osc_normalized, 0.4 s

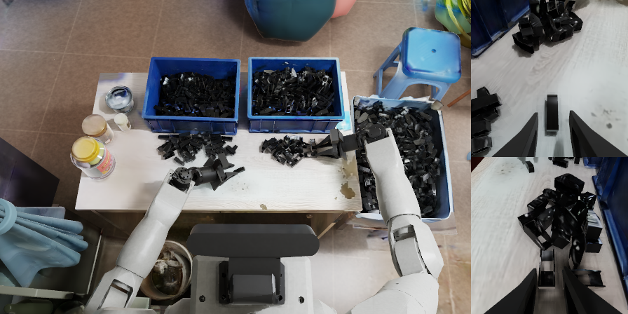R 594 -260 37, -4 86 -50, 100 5 1, 27. L 519 47 38, 34 -80 -49, -92 -39 1, 30. Camera 59 13 1268, 38 2 -92, 1 -100 -2

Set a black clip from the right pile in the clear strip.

[-0.002, -0.004, -0.007, 0.000, 0.000, 0.000, 0.41, 0.000, 0.000, 0.000, 0.000, 0.000, 0.000, 0.34]
